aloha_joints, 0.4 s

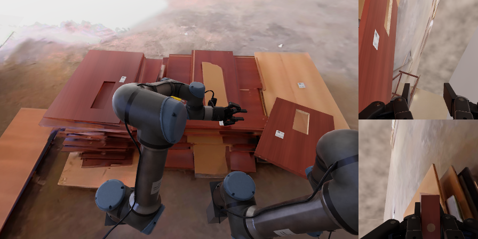R joints -179 -113 -133 -133 -121 -111, 12 -758 261, 53 -80 -28, -30 14 -94, 19. L joints -119 -120 -97 -161 -29 88, 363 -370 398, -3 -99 -14, 29 -14 95, 45. Camera -198 -14 1201, 57 -2 -82, -6 -100 -2
[-2.077, -2.099, -1.690, -2.805, -0.497, 1.535, 0.51, -3.129, -1.979, -2.316, -2.321, -2.114, -1.936, 0.22]

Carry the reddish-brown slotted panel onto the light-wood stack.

[-2.077, -2.099, -1.690, -2.805, -0.497, 1.535, 0.51, -3.097, -1.971, -2.325, -2.304, -2.079, -1.923, 0.00]
